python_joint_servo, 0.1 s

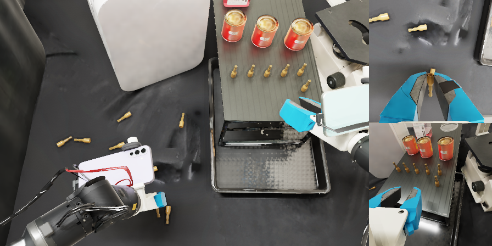R joints -31 70 -57 53 56 75, 382 -275 224, 76 29 -59, 21 -96 -20, 26. L joints -50 75 -58 2 61 73, 189 37 91, 20 -21 -96, 15 -96 24, 11. Camera 47 -20 886, 40 -1 -92, 1 -100 2
right.servo_j([-0.540, 1.226, -0.989, 0.929, 0.975, 1.308])
right.gripper.move(0.026)
left.servo_j([-0.865, 1.314, -1.016, 0.039, 1.072, 1.272])
left.gripper.move(0.011)

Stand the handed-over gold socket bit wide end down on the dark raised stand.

right.servo_j([-0.543, 1.190, -0.948, 0.956, 1.044, 1.323])
right.gripper.move(0.027)
left.servo_j([-0.828, 1.237, -1.015, 0.045, 0.996, 1.202])
left.gripper.move(0.000)
